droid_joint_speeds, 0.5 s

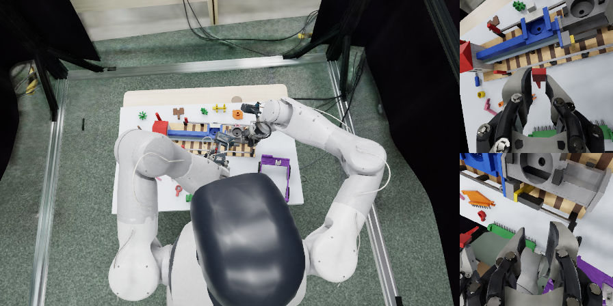R joints 5 -56 -25 -82 50 27 53, 453 -74 115, -4 45 -89, 6 -89 -45, 27. L joints -31 -94 46 -122 -98 53 43, 397 46 161, 75 4 -66, -26 -90 -35, 16. Camera 9 16 1235, 33 -2 -94, -5 -100 0

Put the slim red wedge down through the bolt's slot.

[0.00, 0.00, 0.00, 0.00, 0.00, 0.00, 0.00, 0.78, 0.27, -0.13, 0.20, 0.18, -0.28, -0.57, 0.86, 1.00]
